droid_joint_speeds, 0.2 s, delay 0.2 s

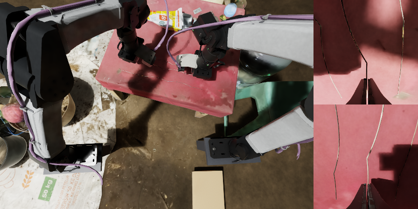R joints 21 107 66 -47 -1 -58, 305 -188 41, 2 3 -100, 98 -19 1, 1. L joints -32 134 108 -64 0 82, 381 69 39, 0 -1 -100, -91 42 0, 1. Camera 56 1 563, 23 -3 -97, -5 -100 2

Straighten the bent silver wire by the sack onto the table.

[0.00, 0.04, -0.01, 0.05, -0.01, 0.00, 1.00, 0.00, 0.00, -0.05, 0.08, 0.03, -0.01, 1.00]
